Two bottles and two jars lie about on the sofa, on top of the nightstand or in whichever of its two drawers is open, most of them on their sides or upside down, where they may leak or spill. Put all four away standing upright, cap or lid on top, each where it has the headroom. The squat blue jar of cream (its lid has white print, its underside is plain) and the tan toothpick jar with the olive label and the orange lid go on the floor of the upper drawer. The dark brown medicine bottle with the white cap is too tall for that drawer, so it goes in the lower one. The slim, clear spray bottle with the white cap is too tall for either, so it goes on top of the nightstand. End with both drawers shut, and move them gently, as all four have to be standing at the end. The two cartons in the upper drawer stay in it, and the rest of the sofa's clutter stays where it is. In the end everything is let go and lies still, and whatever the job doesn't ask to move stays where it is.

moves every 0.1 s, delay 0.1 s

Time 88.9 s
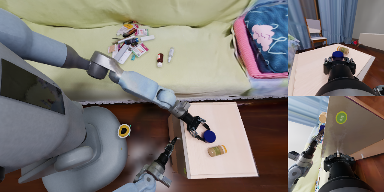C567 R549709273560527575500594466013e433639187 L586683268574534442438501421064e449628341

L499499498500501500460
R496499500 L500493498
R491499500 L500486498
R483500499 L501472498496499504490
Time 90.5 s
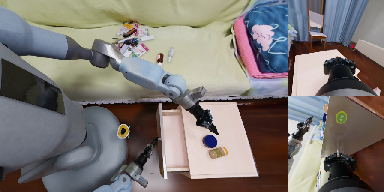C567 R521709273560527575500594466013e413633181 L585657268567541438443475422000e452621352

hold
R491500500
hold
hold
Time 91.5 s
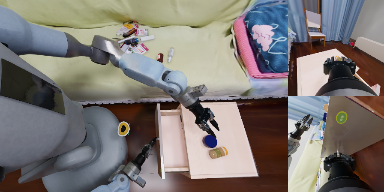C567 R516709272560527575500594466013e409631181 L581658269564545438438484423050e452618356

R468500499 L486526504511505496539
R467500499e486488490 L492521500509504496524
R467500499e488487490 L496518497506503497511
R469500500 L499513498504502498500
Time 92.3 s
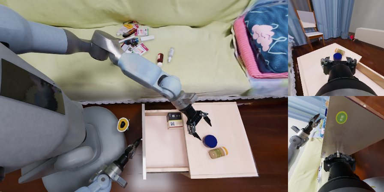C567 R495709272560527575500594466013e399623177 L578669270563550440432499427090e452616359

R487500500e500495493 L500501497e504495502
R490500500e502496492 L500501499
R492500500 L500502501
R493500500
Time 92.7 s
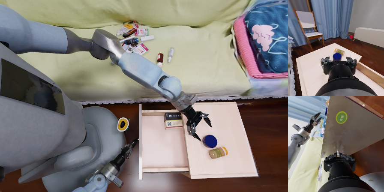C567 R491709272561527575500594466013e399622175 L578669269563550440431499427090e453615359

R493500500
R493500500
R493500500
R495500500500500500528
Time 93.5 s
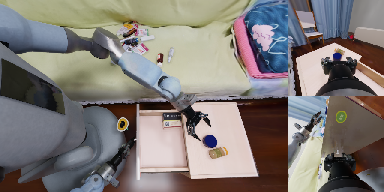C567 R488709272560528575500594465040e398620174 L578670269563550440431499427090e454614360

R502499500
hold
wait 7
R495497496 L507509495501500500500
R489494493 L513519489
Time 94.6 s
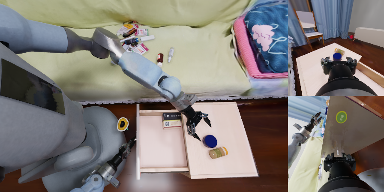C567 R488708272561527575500594466040e398619173 L579671270563550441432500427090e455614357

R485488486 L515526483
R486483481 L516529484
R493478476 L512524489
R498474474 L508518493
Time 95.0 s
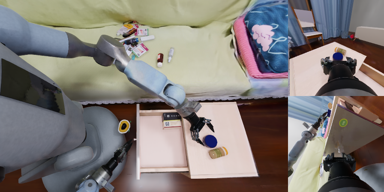C567 R483702265560527575500594466040e395612168 L585680263563550441431500427090e460615349

R501477478 L505511495
R500477479 L502508495
R500475476 L501505495
R500484484 L500504496
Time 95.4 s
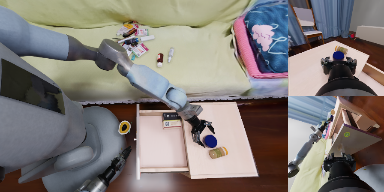C567 R483693255561527575500594466040e394604161 L587683263563550441432500427090e462615344

R500494495 L499502497500501500460
L499501497500501500460
L499500497500501500460
L499500497500500500460
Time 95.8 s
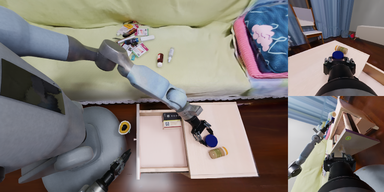C567 R483691254560527575500594466040e394601159 L587683262563550441432500427064e462615344

L499500497500500500460
L499500497500501500460
L499493497
L499486497
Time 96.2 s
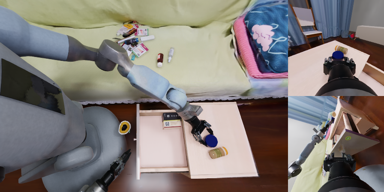C567 R483691254560527575500594466040e394601159 L587683262563550441431500427064e462615345

L500472497495499502490
L500464498490498504490
L501463498490498504490
L501477498494499502490e501494509
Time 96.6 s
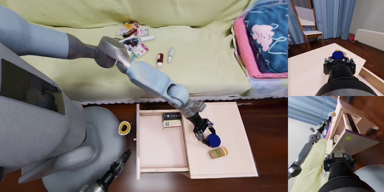C567 R483691254560527575500594466040e394601159 L587672262562548438433490426064e461614348

L500480497495500501490
L499483499495500502490
L500481499495499502490
L501483498496499501490
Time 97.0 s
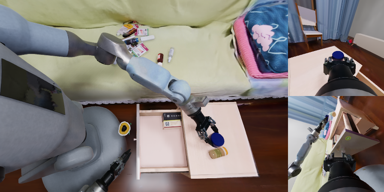C567 R483691254561527575500594466040e394601159 L587666262561545435435483426064e461613351

L500485498496500501490
L500489499497500501490
L501490500497500501490
L500491498
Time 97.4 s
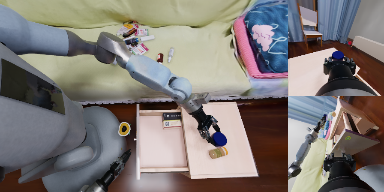C567 R483691254561527575500594466040e394601159 L586661262561543433435478427064e461612352

L500491499498500501490
L500491499498499501490e502494505
L501492499e503493505
L500496499
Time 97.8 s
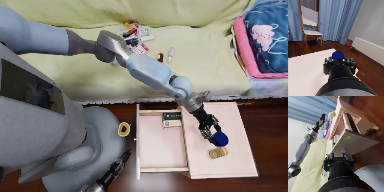C567 R483691254561527575500594466040e394601159 L587659262561542433437476427064e461611353

L499498498
hold
L500498499
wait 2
L496490500495503498490
L492481501492506496490
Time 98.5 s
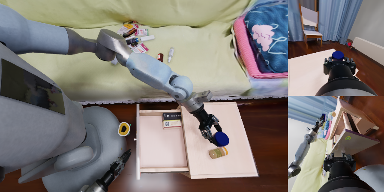C567 R483691254561527575500594466040e394601159 L586657261560540431434475429064e460611355

L484479508490506495490
L475479510489507495490
L481489506493504497490
L481492506495503497490
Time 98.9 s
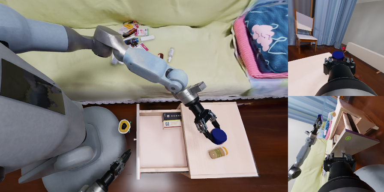C567 R483691254561527575500594466040e394601159 L579650265556528422428471437064e455612361

L473487504493505496490
L467489511492505497490
L466490511492505497490
R499494501504500502540 L466491508492505497490
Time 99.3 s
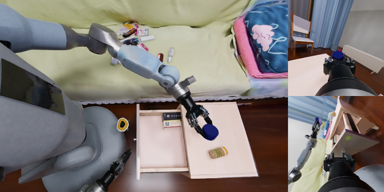C567 R483691254561527575500594466040e394601159 L567645268552517416422469446064e447614367

R498488501508500505540 L466492508492504498490
R497481504511500507540 L465494509493504498490
R496476507513500509525 L465494509493504497490
R496471510515500509513 L465494509493504498490e472511507
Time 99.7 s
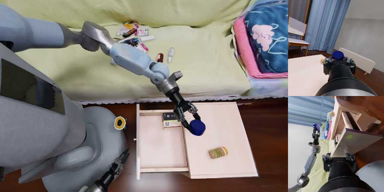C567 R482685256558522578490598480089e394599158 L554643272548506412418467453064e437617373

R496469511516500508505 L465495508493504498490e471512506
R498468512516499508500 L465496509493504498490
R499468513516499508500 L465497509493504498490
R503467514516499506500e499501502 L465497509493504498490
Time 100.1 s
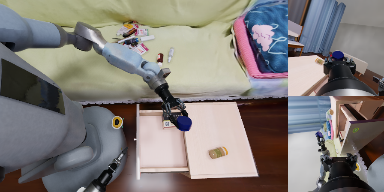C567 R482672260556510582478597503094e394597156 L540641276542496409414466462064e427619376

R506467514516499506500e501504502 L465498507493504498490
R513468512517500505500 L465499507492504499490
R516468513517500505500 L464499507492504499490e475509499
R517473513517500505500 L464500506492505499490e476511496
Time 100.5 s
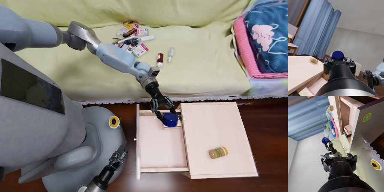C567 R486659265556495583469591526094e397600157 L526640279536485408411464471064e418621377

R519474513517500504500e526517495 L464500505491505498490
R521479512517501503500e532521496 L465502503490505498490
R519483513517500502500 L465505501489506499490
R514490513515500502500 L473505496489507499490
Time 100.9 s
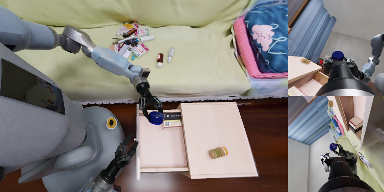C567 R494649270558477578465580549094e405607157 L511640281528471408408464483064e412625375

R512495511511501502500e522519505 L481506492490507499490
R512496514505501502500e526512498 L489505491494504500490
R511496517 L494505493
R509494516 L496502494
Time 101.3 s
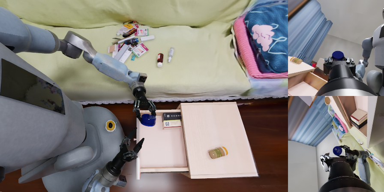C567 R499646275559471575464574556094e412614158 L506642278522463410407463492064e412628371

R507495511e516506499 L497500495
R506496509e519504496 L497501495
R505497509 L497501495
R504497508 L497500495
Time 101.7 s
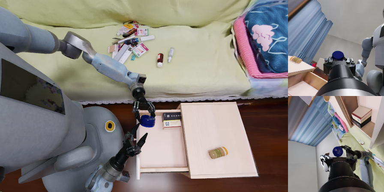C567 R502645278559471575464574557094e416615158 L505642277522463410407463492064e412628371

R504498506 L497500496
R504498506e513503498 L497500496
R504498506e515502498 L497501496
R503497506 L497500496e502497503
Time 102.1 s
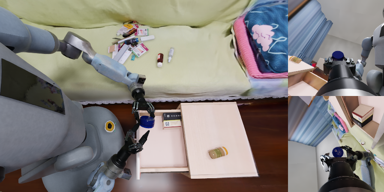C567 R504644280559471575464574557094e419617158 L504642277522463410407463492064e412628371

R502498505 L498500496e502496504
R501500503500500500460 L498500498
R500500502500500500460
R500501501500500500460
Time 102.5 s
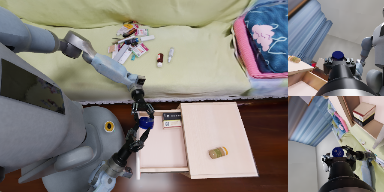C567 R504643282559471575464574557066e420617158 L504643276522463410407463492064e412628372

R500501501500500500460
R500501500500500500460
R500501500500500500460
R500501500500500500460
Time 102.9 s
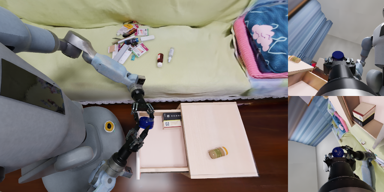C567 R504643282559471575464574557065e420617158 L504643276522463410407463492064e412628372

hold
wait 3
L500500499500500500531
L500500499500500500531
L500500499500500500527
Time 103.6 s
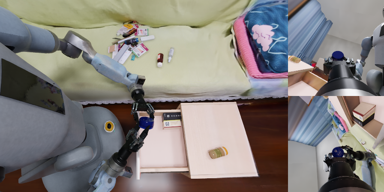C567 R504644282559471575464574557065e421617159 L504642276522463410407463493084e412628372

L500501500500499500510
hold
hold
hold
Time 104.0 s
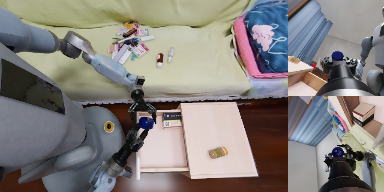C567 R504644282559471575464574557065e421617158 L504642275522463410407463492094e412628372

hold
R500497501496499498490 L499504508
R500495501491498497490 L497506515
R501494498486496495490 L496510524
R502494498484495494490 L494512528
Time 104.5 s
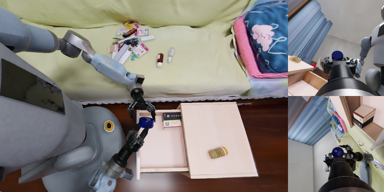C567 R504644282556478580465582546065e423613154 L502644280522463410407464492094e410626374

R504496497483495494490 L498505530503496504500
R504498497483496494490 L501497530506493507500
R504501496485496495490 L502482528506493507500
R503503497487496495490 L503472523504494505500
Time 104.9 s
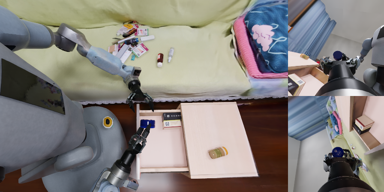C567 R505644281549495587469592523065e430603147 L503644293532471410412457482094e403620381

R504505497488497496490 L503470519504494504500
R505506497488497496490 L502472521504494504500
R505507496488497496490 L500473524505494503500
R505507496489497496490e507490495 L501476524505494503500
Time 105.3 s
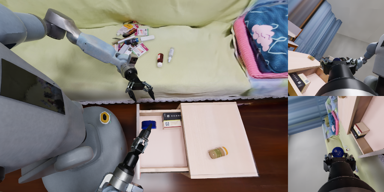C567 R507648279545508589474596504065e435597143 L504634302543479412417453471094e393610389

R506512495486496495490e508490495 L497482524505494503500e476477512
R508516493484496494490 L494487526506494502500e474476510
R510518492483496494490 L492496523507494501500
R510520493482495494490 L491501517508494501500
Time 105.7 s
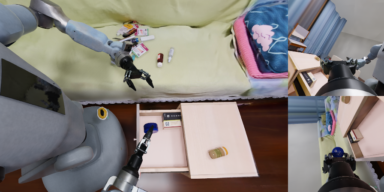C567 R509656277541525587480596481065e440593141 L503629313551488415421454459094e385600394

R512521493482495494490 L491504510506495500500
R512521493483495494490 L493503507504497500500
R511523493483495494490 L496503504503498500500
R510525493483495494490 L497502504503498500500
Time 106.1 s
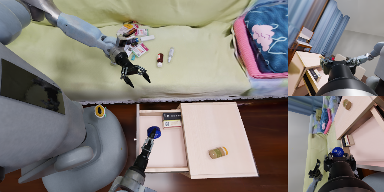C567 R514666273538545581491589456065e446592140 L501630316556494417424457451094e380594396

R511526493483496494490e507511506 L498500502
R511528492482496494490e506515507
R511527493483495494490
R511527493483495495490
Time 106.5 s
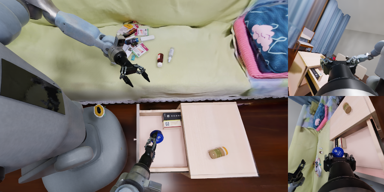C567 R518677270537561570502575434065e450596143 L500630317557495418425457450094e379592397

R511528493482496495490
R510527494483496494490
R508526495483495494490
R508527494482495495490
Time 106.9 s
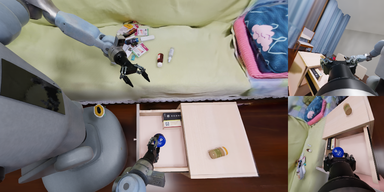C567 R521689266539574554512555417065e454604148 L500630317557495418425457450094e379592397

R508524496483495495490
R508524496483495495490e504527521
R506523496482496495490e503528523
R505522497483496495490
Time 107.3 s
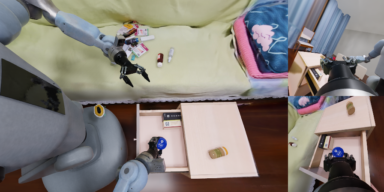C567 R524699264542583536520530407065e457614156 L500630317557495418425457450094e379592397

R504519499483495495490
R504518497482495495490
R502513500485496496490
R501510500488497496490
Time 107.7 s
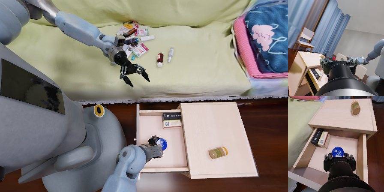C567 R525705263546587519528506404065e459622164 L500630317557495418425457450094e379592397

R501514500494498498490
R500521500
R502518497e506499502
R501513498e507499501
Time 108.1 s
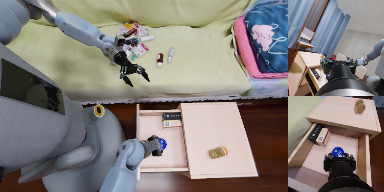C567 R525711263547587515530501405065e460625168 L500630317557495418425457450094e379592397

R501507499
R501505498
R501502499500500500531
R501501499500500499531
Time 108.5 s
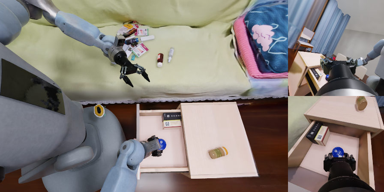C567 R525713263547587515530501405066e462625169 L500630317557495418425457450094e379592397

R501501499500501499527
R500501499499500500510
R499502499
hold
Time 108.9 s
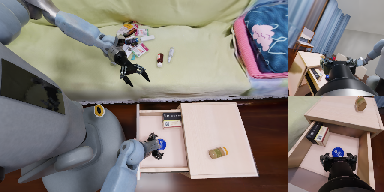C567 R526713263548587515530500405094e462625169 L500630317557495418425457450094e379592397

hold
hold
R497492498
R495482498
R494470499
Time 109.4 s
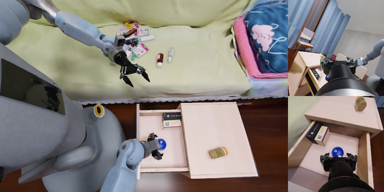C567 R525710262547587514530499405094e462624168 L500630317557495418425457450094e379592397

R493464499
R492461499
R495474501e507490492
R495474501e508490493
